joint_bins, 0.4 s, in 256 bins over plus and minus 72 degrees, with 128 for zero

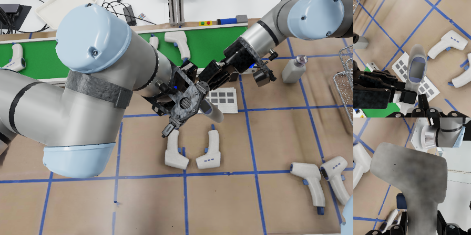R joints 89 -72 87 -63 -40 123, 481 -47 286, -41 78 -47, -32 36 88, 40. L joints -113 -87 -103 -59 78 111, 437 -20 349, 25 -34 -90, -63 65 -42, 1. Camera 178 -13 815, 40 4 -91, -3 -100 -5

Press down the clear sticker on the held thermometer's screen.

128 128 128 128 128 128 1 127 127 126 132 128 132 1
